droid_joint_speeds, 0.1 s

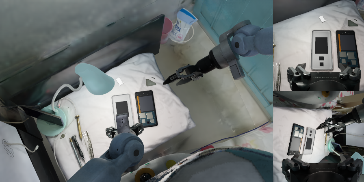R joints 8 27 -95 78 -62 26 39, 362 -225 278, 12 79 -60, 4 60 80, 98. L joints 37 -68 49 -90 -77 25 -57, 334 -26 147, 39 -14 -91, -34 -94 0, 88. Camera 112 40 1305, 26 -14 -95, -47 -88 0

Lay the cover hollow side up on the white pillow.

[0.00, 0.00, 0.00, 0.00, 0.00, 0.00, 0.00, 0.05, 0.00, 0.01, 0.00, -0.01, 0.00, -0.01, 0.00, 0.16]
